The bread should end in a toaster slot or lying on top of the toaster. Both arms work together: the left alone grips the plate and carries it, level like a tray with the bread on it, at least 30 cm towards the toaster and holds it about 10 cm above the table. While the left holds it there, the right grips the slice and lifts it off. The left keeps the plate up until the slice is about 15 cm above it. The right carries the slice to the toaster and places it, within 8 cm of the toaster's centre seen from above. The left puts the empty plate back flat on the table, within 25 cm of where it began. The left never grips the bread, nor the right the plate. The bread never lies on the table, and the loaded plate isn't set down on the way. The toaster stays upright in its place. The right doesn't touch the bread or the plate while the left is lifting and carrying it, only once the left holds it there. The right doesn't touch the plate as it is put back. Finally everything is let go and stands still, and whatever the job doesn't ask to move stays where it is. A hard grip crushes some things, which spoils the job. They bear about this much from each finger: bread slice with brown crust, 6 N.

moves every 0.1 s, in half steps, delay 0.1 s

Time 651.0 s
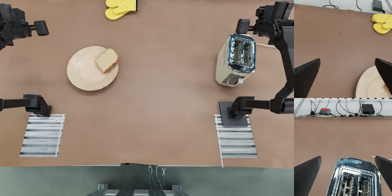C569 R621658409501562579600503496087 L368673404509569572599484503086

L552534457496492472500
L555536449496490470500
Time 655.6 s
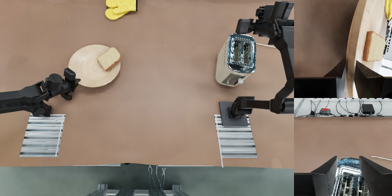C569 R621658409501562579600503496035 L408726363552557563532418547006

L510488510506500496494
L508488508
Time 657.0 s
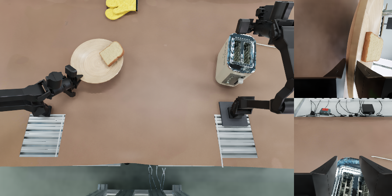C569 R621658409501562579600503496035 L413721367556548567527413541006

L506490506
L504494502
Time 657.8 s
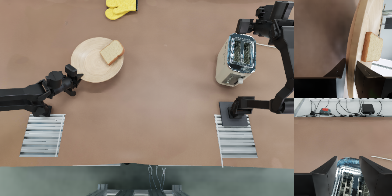C569 R621658409501562579600503496035 L413720368556547568526412539006

hold
hold
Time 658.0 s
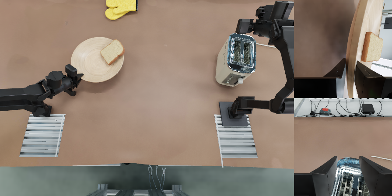C569 R621658409501562579600503496035 L414720368557546568526412539006

hold
L508494500500502500494
L534484496500512502494
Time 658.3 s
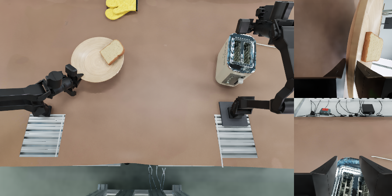C569 R621658409501562579600503496035 L414720368557546568526412539006

L570466493500524502494
L604454487500538502494
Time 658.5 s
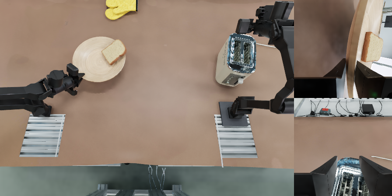C569 R621658409501562579600503496035 L418718368559547566528412538006

L630446481500548502494
L646446474500552502494
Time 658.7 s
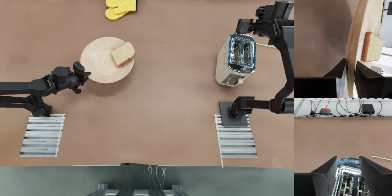C569 R621658409501562579600503496035 L429713366568548556533412534006

L658452462502556500494
L661460454502558498494
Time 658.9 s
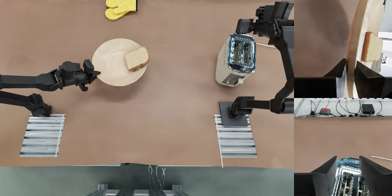C569 R621658409501562579600503496035 L444708363577548543540412528006

L653470450502556498494
L637478447502550498494
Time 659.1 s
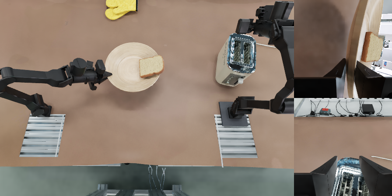C569 R621658409501562579600503496035 L460705358584548526544412519006

L613488449504542498494
L582496457502532498494
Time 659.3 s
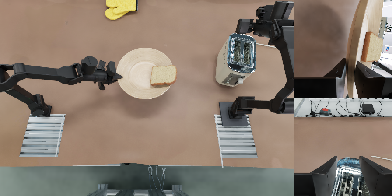C569 R621658409501562579600503496035 L472704352587547512546412512006

L548500473500520498494
L520500490500508498494
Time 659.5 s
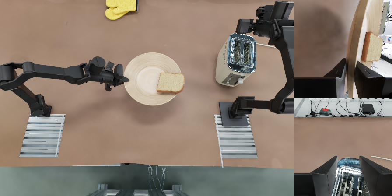C569 R621658409501562579600503496035 L480704348589546504546412507006

L504500498
hold
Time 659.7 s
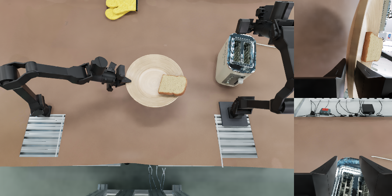C569 R621658409501562579600503496035 L481704347589546502546411506006

hold
hold
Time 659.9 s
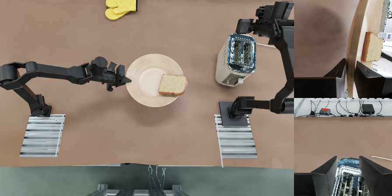C569 R621658409501562579600503496035 L481704347589546502546411506006

R496500500
R482504496502498506500
R464506492502496512500
R446510487504496518500
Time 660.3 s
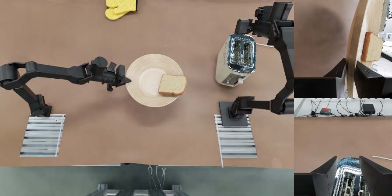C569 R619658409500562579600505497035 L481704347589546502546411506006

R428512481504494524500
R416518473502490530500
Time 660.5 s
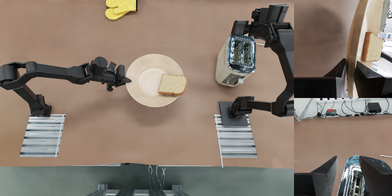C569 R613659407494560579599512499035 L481704347589546502546411506006

R408520463502488536500
R400524453500488540500
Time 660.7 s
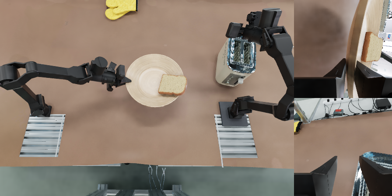C569 R605661404485559579598522502035 L481704347589546502546411506006

R397526443496486542500
R397528433492484544500
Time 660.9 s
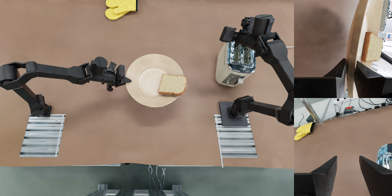C569 R595663399473556578593536506035 L481704347589546502546411506006

R399532425488482546500
R403534417486482546500
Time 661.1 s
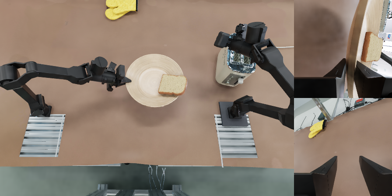C569 R585666392461554575586550510035 L481704347589546502546411506006

R411536409482482546500
R421538403478480544500
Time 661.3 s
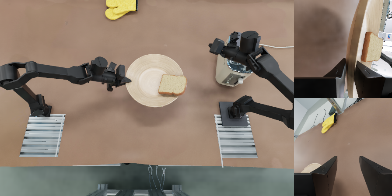C569 R575670384448550569576563512035 L481704347589546502546411506006

R431540401472478542500
R439536401470478538500
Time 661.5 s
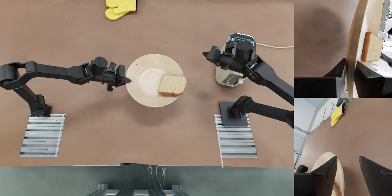C569 R567674374436547561565575511035 L481704347589546502546411506006

R449536403470480534500
R459536408470480530500
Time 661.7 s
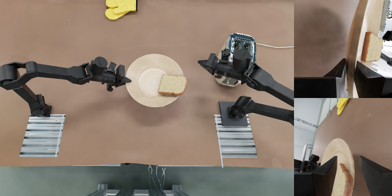C569 R561678364426544551554584507035 L481704347589546502546411506006

R469534416470482528500
R477530424472482522500
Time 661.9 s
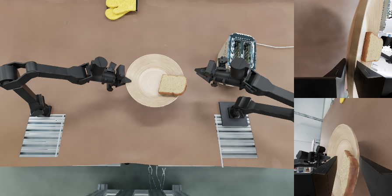C569 R558682356419541542546589501035 L481704347589546502546411506006

R483526434476484518500
R489520448480488514500
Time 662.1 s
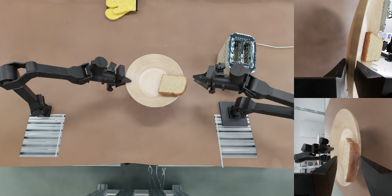C569 R555685348414538533539592495035 L481704347589546502546411506006

R492514460484492510500
R496508476490496506500
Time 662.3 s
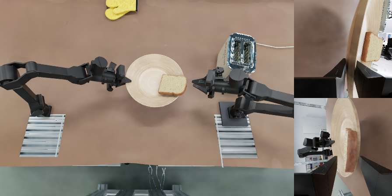C569 R554687343411537527535593491035 L481704347589546502546411506006

R498502492
hold
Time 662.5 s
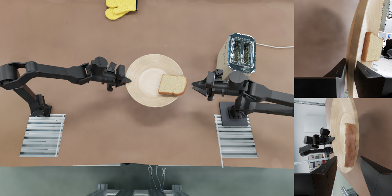C569 R554688341410536525534593488035 L481704347589546502546411506006

hold
hold
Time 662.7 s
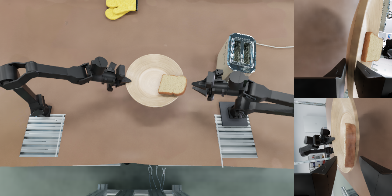C569 R554688341410536525534593488035 L481704347589546502546411506006

hold
R494506502
R486510504
R484510506
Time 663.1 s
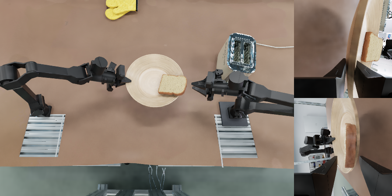C569 R553688342410535525533594489035 L481704347589546502546411506006

R486508506
R488508504
